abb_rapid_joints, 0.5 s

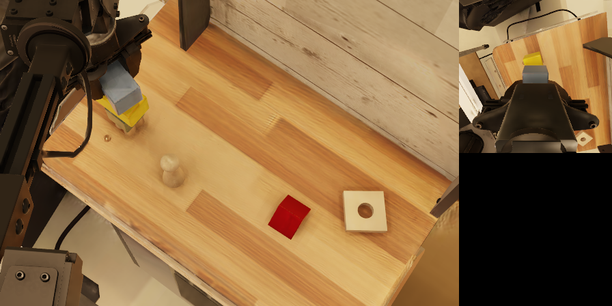R joints 32 2 19 1 68 -42, 250 159 132, 0 0 -100, 96 -29 0, 31. Camera 74 -109 767, 27 19 -94, 59 -81 0
MoveAbsJ [31.6,2.4,18.8,1.3,68.1,-42.2], vmax, fine, tool0;
g_MoveTo 30.9;

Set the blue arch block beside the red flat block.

MoveAbsJ [27.3,-1.5,23.2,1.3,67.8,-45.7], vmax, fine, tool0;
g_MoveTo 0.0;
